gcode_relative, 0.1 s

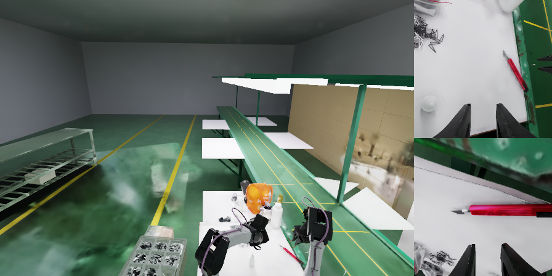R 307 -351 84, 24 32 -92, -95 -11 -28, 20. L 257 -96 196, 55 -47 -69, -20 -87 44, 21. Camera -575 336 1035, 95 -15 -28, -16 -99 0

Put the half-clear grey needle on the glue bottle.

T1 G91 G1 X3.6 Y-22.3 Z-8.7 A-4.3 B2.1 C-1.8 S20.0
T2 G91 G1 X0.0 Y0.0 Z0.0 A0.0 B0.0 C0.0 S19.8
